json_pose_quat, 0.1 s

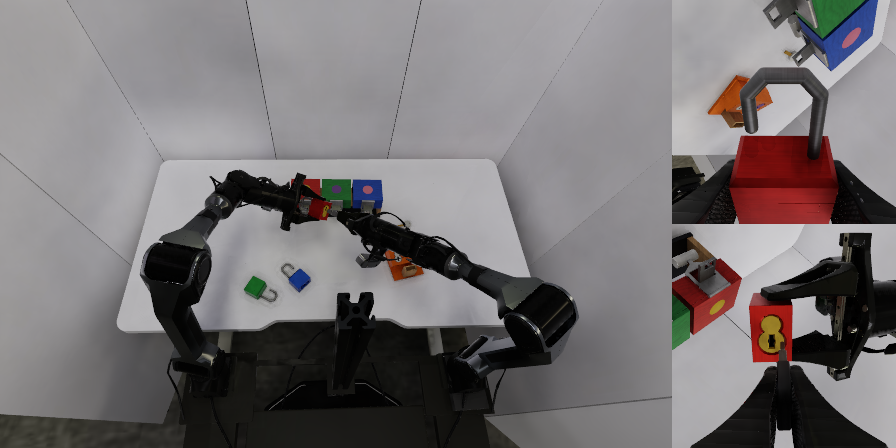R 315 -10 251, 58 74 -33, -34 59 73, 7. L 364 56 216, 11 -82 -56, 73 -31 60, 48. Camera -140 27 1003, 50 -2 -86, -1 -100 2
{"right": {"position": [0.315, -0.010, 0.251], "rotation": [0.360, -0.008, 0.817, 0.451], "gripper": 0.007}, "left": {"position": [0.364, 0.056, 0.216], "rotation": [0.448, 0.797, 0.378, -0.146], "gripper": 0.048}}

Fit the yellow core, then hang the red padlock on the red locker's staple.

{"right": {"position": [0.315, -0.017, 0.248], "rotation": [0.360, -0.001, 0.823, 0.440], "gripper": 0.000}, "left": {"gripper": 0.005}}
